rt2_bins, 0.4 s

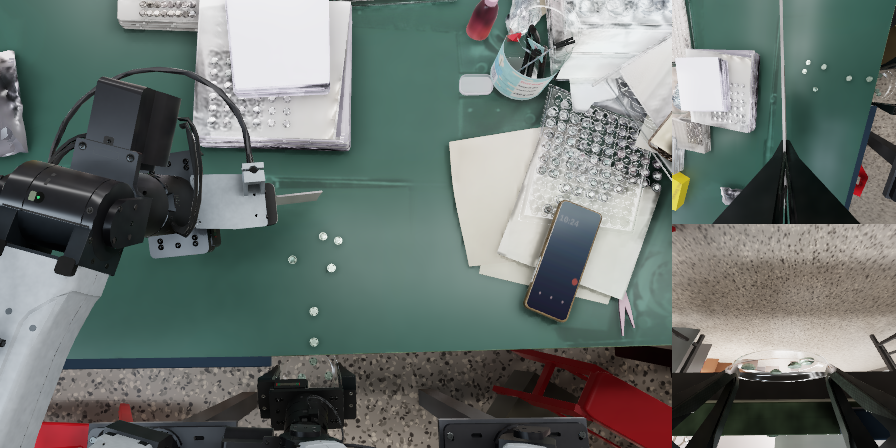R 104 43 -43, 53 1 -85, -2 100 0, 92. L 304 141 214, 26 -23 -94, -96 -11 -24, 1. Camera 144 2 797, 23 0 -97, -1 -100 0

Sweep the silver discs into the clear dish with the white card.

0 127 128 128 128 128 128 29 99 129 112 128 131 133 255
